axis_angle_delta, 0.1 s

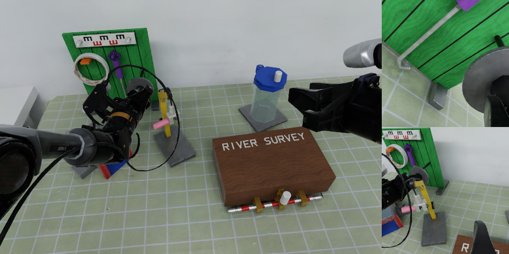R 319 -126 310, 80 48 -36, 44 -88 -20, 37. L 533 183 129, 95 -10 -28, 14 -70 70, 24. Camera 18 34 588, 66 3 -75, -1 -100 -5

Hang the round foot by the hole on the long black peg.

right position: 0.0 0.0 0.0; gripper: 3.8
left position: 0.3 0.0 0.9; rotation: 0.03 -1.00 -0.06 1.6; gripper: 0.0
